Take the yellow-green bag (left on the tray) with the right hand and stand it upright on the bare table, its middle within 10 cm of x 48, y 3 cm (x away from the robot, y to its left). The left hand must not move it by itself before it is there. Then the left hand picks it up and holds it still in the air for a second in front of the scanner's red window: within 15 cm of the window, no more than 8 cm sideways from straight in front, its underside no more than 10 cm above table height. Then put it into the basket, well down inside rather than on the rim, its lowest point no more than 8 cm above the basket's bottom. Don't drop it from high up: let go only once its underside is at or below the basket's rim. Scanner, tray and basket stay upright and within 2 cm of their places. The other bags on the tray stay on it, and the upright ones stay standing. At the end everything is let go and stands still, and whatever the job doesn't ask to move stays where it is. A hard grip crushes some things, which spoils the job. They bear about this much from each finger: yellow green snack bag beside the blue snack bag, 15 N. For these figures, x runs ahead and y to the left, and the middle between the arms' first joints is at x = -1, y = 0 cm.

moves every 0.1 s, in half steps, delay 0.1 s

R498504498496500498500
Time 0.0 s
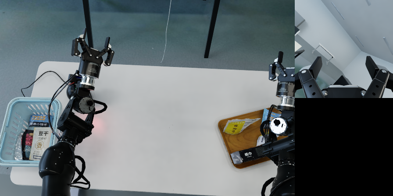C565 R627690388516462591560431460088e601699271 L457694410518467593420440495088e434703290

R494508494494500496500
R489520487485498491500
R485528481477498486500
R480534473470496480493
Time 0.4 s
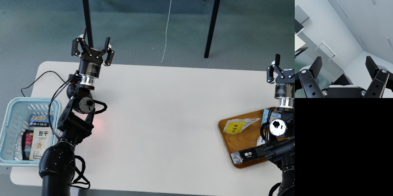C565 R624693386514468594558426466088e606699267 L457694410518467593420440495088e434703290

R476536470468496478493
R478538470468496478492
R476538470468496480495
R476538470468496478494
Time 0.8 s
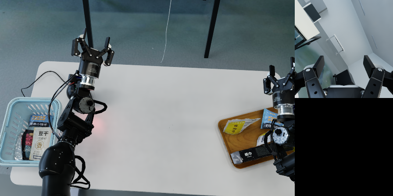C565 R618701381508489599547413487079e616695257 L457694410518467593420440495088e434703290

R474536472466496478500
R476534472466496478494
R474528472470496480495e515476483
R476530472470496480493e511478489
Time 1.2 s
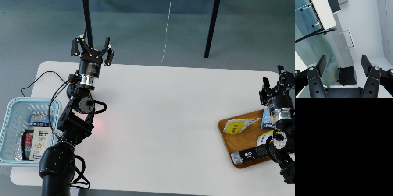C565 R612710376506513599533406511072e621688252 L457694410518467593420440495088e434703290

R472536472468496480500
R472534474468496478494
R470528476470496480500
R472528476470496480494
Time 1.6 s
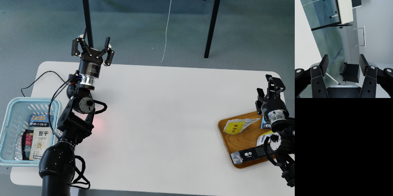C565 R607718370506533594520407532065e623684251 L457694410518467593420440495088e434703290

R470528476468496480500
R470528476468496480494
R466526478470494480500
R466528478470494480494
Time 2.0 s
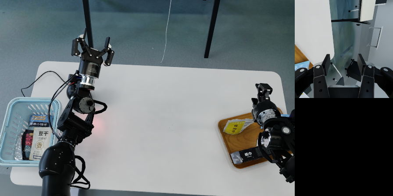C565 R602727364511557582504418557058e621679256 L457694410518467593420440495088e434703290

R464528479470496480500
R462528479470496480494
R462528479471494482495e464458549
R464528481471494482494e454442554
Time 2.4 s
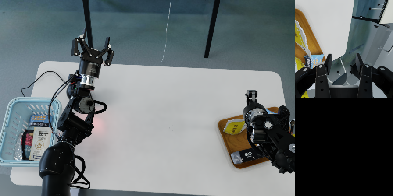C565 R596736357519573566492434575051e616673264 L457694410518467593420440495088e434703290

R469522484470494478500
R467522486472494478500
R465524489472494480500
R467526490473494482500
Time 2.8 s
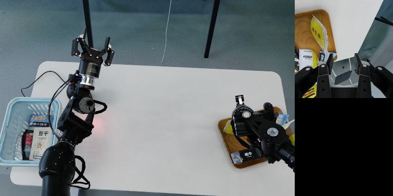C565 R591744351528583548482456588046e604662275 L457694410518467593420440495088e434703290

R474520498479492484500
R478516500483492485500
R484510501491496491500e439482519
R486508503493496492500
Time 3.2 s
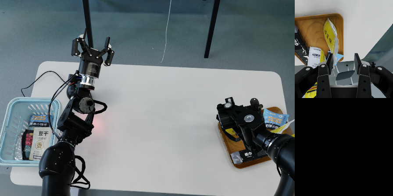C565 R587750349536587535476472593046e587656283 L457694410518467593420440495088e434703290

R490510499489498493500
R490514495490498495500
R490508499494496494500
R492510497492498495500
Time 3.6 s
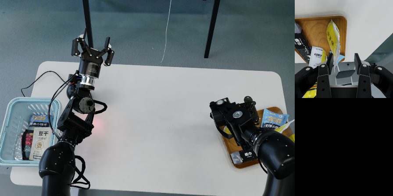C565 R586752348539587530474480594046e578655285 L457694410518467593420440495088e434703290

R494506500496498496500e456496505
R490504503498496496500
R492506499494498494500
R494506496494500496500
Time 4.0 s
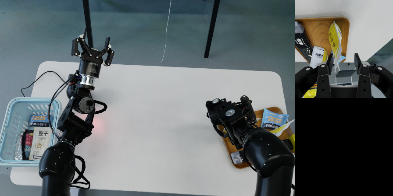C565 R585754347541587526473484595046e571655286 L457694410518467593420440495088e434703290

R494500502
hold
hold
hold
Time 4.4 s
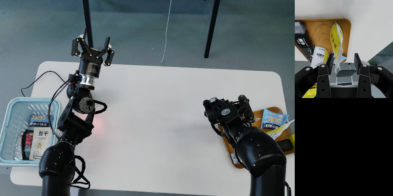C565 R585754347542587525473486595046e568656287 L457694410518467593420440495088e434703290

hold
R502506500500500500495
R504512502500500500495
R512526501500500500494
R518534501500498500494
R524546498500498500494
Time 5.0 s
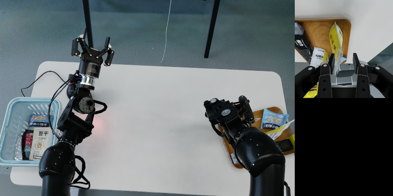C565 R586757348542587525472486595039e568658287 L457694410518467593420440495088e434703290

R528550500500500500494
R526548498498502500494
R522544500500500500494
R514532501500500500494
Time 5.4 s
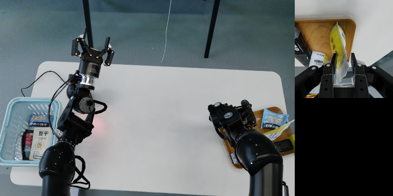C565 R591766348542587526472485595031e570665289 L457694410518467593420440495088e434703290

R510522497498500498494
R506510500500500498494
R502504498500500500494
R502500498500500500494
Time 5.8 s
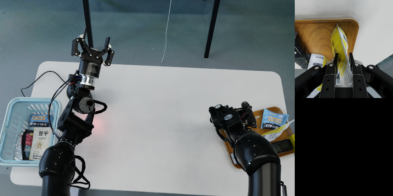C565 R592770348542587525472486595023e571669289 L457694410518467593420440495088e434703290

R502500500500500500494
R500500502500500500494
R500500502500500500494
R500502498500500500494
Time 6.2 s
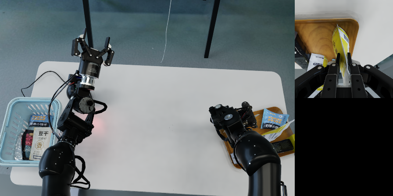C565 R592770349542587525472486595016e571669289 L457694410518467593420440495088e434703290

R500502498500500500495
hold
hold
R500490500500500500507
R500478500
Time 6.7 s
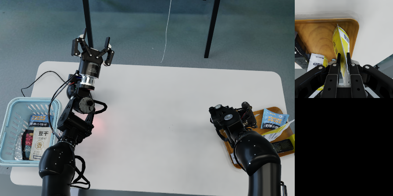C565 R592770348542587525472486595014e571668289 L457694410518467593420440495088e434703290

R500458502
R502444504
R502450506
R502460506e490468495
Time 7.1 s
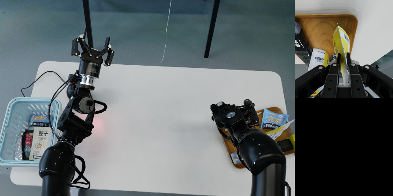C565 R592763348542587525472486595014e571662288 L457694410518467593420440495088e434703290

R500478502e488480497
R498488506
R498496502
hold
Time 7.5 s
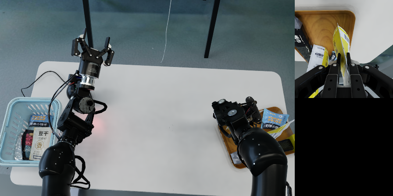C565 R592759348542587525472486595014e570659287 L457694410518467593420440495088e434703290

hold
R502498502
R500498502
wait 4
R492500501500496500500
R486500499500492500500
R466502499500482500500
R448502498500474500500
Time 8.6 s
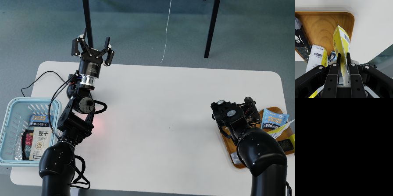C565 R590759348541587527468486594014e569658287 L457694410518467593420440495088e434703290

R432504497498468500500
R425504496498464500500
R452502498500476500500
R452502496500476500500
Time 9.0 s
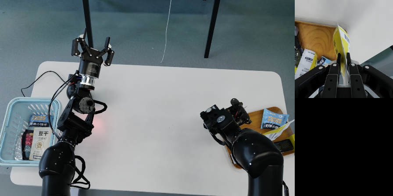C565 R578759348535587535449486585014e565655286 L457694410518467593420440495088e434703290

R438502497500468500500
R450502496498478500500
R452502498498478500500e500498500
R438502497500468500500e502498500
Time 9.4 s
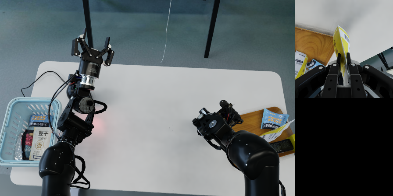C565 R568759348528587541435486575014e562653286 L457694410518467593420440495088e434703290

R455504493500480502500
R458504495498480500500
R438502499500468500500
R450502496500476500500
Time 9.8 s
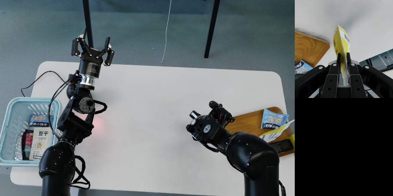C565 R557760347521587545423486562014e562653286 L457694410518467593420440495088e434703290

R451504494498478500500e506506502
R437504495498468500500e508508503
R455506493498480502500
R457504493500480500500 L501506492498500498500
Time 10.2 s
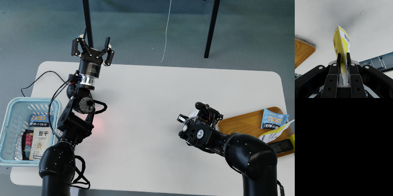C565 R546760347512587548412487546014e561653286 L457694410518467593420440495088e434703290

R435504495500468500500 L505512484494502496500
R449504494498476500500e504510504 L501512486
R454502495500478500500e510514505 L504524470490502497495
R446504496500474500500 L510536451481502493495
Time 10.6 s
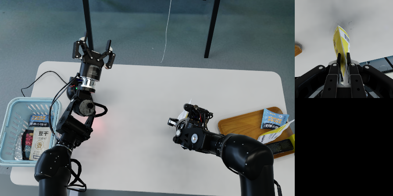C565 R536761346504587549405487530013e559654286 L458696407519470594419441498087e430705287

R456506495498480502500 L505530462488502495500
R460508495498480500500 L503532462488502495495
R460512497500476500500 L508538451481502491495
R456514495500474500500e511524507 L514542443481504491500
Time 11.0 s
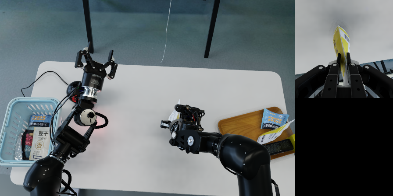C565 R527761346496587549402487515013e558656286 L461702398519480596417445506081e422710280

R467520494498480500500e519532511 L510542443481502491494
R476526496498484502500 L510544441479502492495
R480526496498484500500 L512542443481504491500
R483524493498488500500 L512542445481504491494
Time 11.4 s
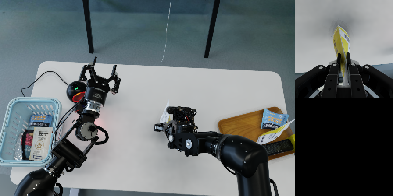C565 R520765345488587548401487499013e559661288 L464710387521493598413452515075e416714272

R492522497500492500500e517530507 L512544443479502492494
R496522496e523534506 L512540443481502493500
R500518496 L514542443481504493494
R502512498 L514544443479504492495
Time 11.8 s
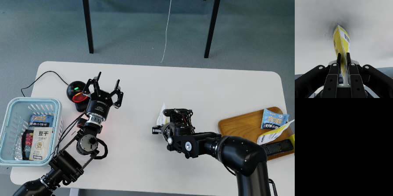C565 R518769345486587548401487494013e561666289 L467719375523505597411460523068e413716265

R500506500 L512542445479502492500e499524458
R498504498498498500537 L512540445481502491494e503526456
R498502498498498500537e516514503 L518544441479504490495
R500502498500498500525e518514503 L518544441479504492500
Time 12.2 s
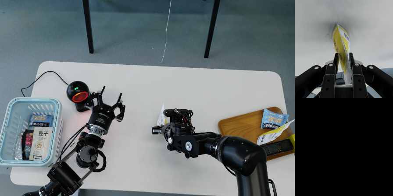C565 R518770345486587547401487494034e561667289 L470727364526517595410469530062e411720258

R504506496498500500507 L514540443481502491494
R502504496 L514544443479502492494
L514542445479504492500
R500490498 L514540443481504491494
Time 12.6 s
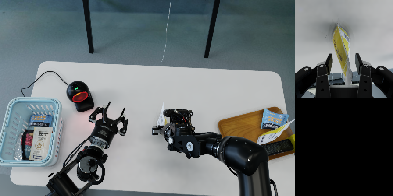C565 R518770345486587547401487494049e563668289 L473735352530529591409480536055e411722251

R502482496 L514542441479502492495e501512460
R502478496e518488499 L514544443479502492500e503510462
R506460494e524474496 L520540446481502491495
R511444489 L524544446481502491500
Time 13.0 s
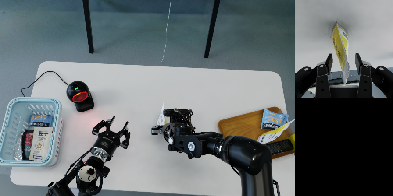C565 R518766343486587546401487493049e565666289 L476743341534539586409491540050e411724244

R509442491 L526538452483502491500
R524450494504502498500 L537538461486502495500
R542454493 L550538466488500497500
R542460497504502498500 L548532474490500497500
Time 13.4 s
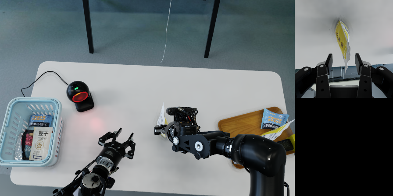C565 R522757341487587547401488494049e569657287 L483751332536547580409499542046e414726240

R550468502506502496500e517454483 L553528482492500497500
R560472500506500494500e515454481 L559528488494498498500
R560472502506500494500 L565526489494500498500
R560472502506502496500 L567524489494500498500
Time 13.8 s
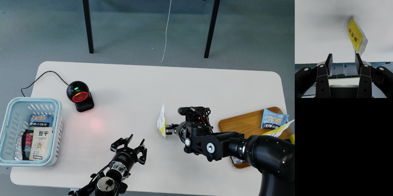C565 R533751340490587549401492494049e574649284 L494758328536551578409502541046e423731240

R564474499506502496500 L568524491496498498500e570524499
R562474499506502496500e522466478 L568524491496498498500e568520497
R552478500506502496500e514468479 L556520492494500498500
R542478501504500496500 L542510497
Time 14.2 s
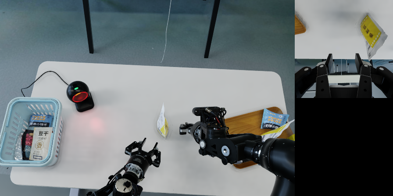C565 R545747339494585552400496495049e579643280 L506763327536554576409504540046e435735241

R534484499504500496500 L532506502498500500500
R528488500 L526506500
R522490500 L520504501498498500500
R518492501 L516504501
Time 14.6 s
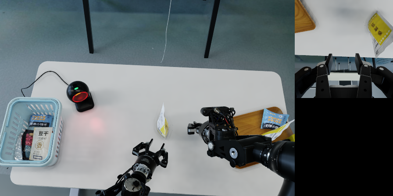C565 R552744339496584554400498496049e582640277 L512765326536555575408505540046e440736242

R514494499502500498500e500490494 L514502501
R512494499e496490494 L512500501
R510492499 L512500501
R512494499 L512500501498500498500
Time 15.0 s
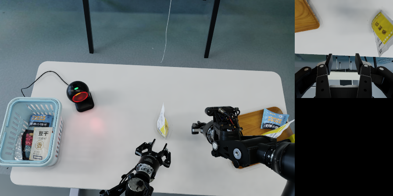C565 R555743339497584554400499496049e583638276 L515765326535556575408505539046e443737243

R512496499502498498500 L510500501
R506498500 L504500502
hold
hold
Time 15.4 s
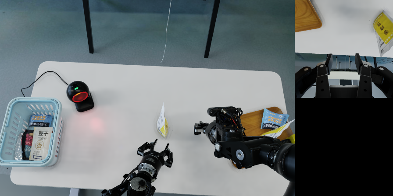C565 R557742339497584555400500495049e583638275 L516765327536556575408506539046e444737243

hold
hold
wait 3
L504502506
L509504509
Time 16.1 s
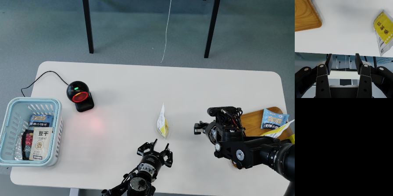C565 R557742339497584555400500495049e584638275 L516766327535556575408506539046e444736244

L514508521502500500495
L514512531502500502495
L511516543500502502494
L508518552502502500494
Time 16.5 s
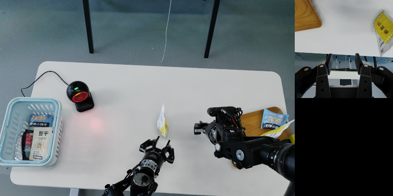C565 R557742339497584555400500495049e584638275 L518768331535556575408505539042e446736249

L504518550502500500494
L503518544500500502494
L502510532500500500494
L503504520502502500494
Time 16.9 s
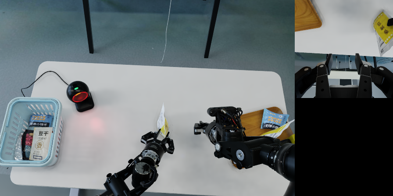C565 R557742339497584555400500495049e584638275 L519772340535556575408505539035e447734256

L503502508500502500494
L500500504500500500494
L500500500500500500494
L500500500500500500494
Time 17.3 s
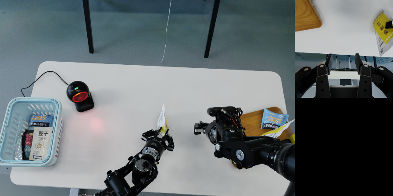C565 R557742339497584555400500495049e584638275 L519773343535556575408505539026e447733258

L502500498500500500494
L502500498500500500494
L502500498500502500494
L500500500500500500494
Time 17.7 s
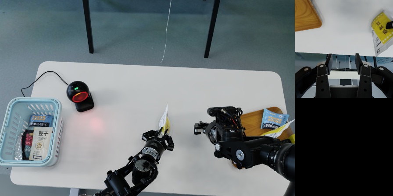C565 R557742339497584555400500495049e584638275 L519773343535556575408505539020e447733258

L500500500500500500494
L500500500500500500494
L500500500500500500495
L500500500
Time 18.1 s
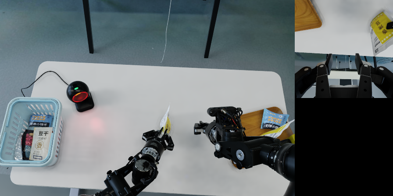C565 R557742339497584555400500495049e584638275 L519773343535556575408505539016e447733258

hold
L500502500500500500507
L498490500
L496478500
L492458503
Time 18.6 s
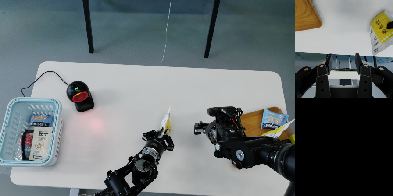C565 R557742339497584555400500495049e584638275 L519772342535556575408505540015e447733258

L490446503
L492452505
L492464505e487492517
L494482504e487494515
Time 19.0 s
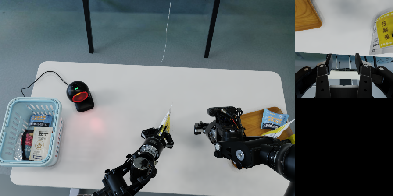C565 R557742339497584555400500495049e584638275 L518763342535557574408505540013e446733259

L496490506
L498496502
L498498502
hold
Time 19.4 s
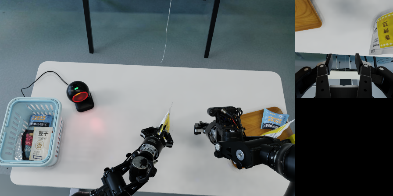C565 R557742339497584555400500495049e584638275 L517762342535556575408505540013e444732260

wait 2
L498506494
L495512486
L494520478
L494524476
L494524478
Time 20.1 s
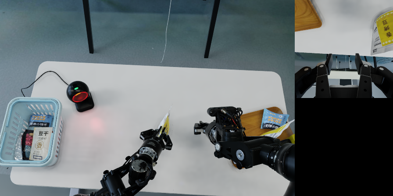C565 R557742339497584555400500495049e584638275 L517764340535556575408505539013e443733259

L495522480
L499514488500500500516
L502510496500502500516
L502514502498502500510
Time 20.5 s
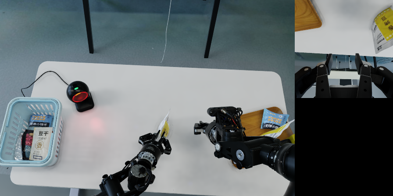C565 R557742339497584555400500495049e584638275 L516767337535555575408505539022e442733256

L502516504
L504514506
L506510504
L506510504
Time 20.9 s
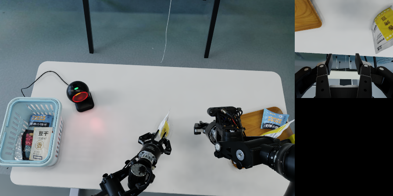C565 R557742339497584555400500495049e584638275 L516770338535556575408505540027e442733257

L506512506
L504508504
L504502500
L504500498
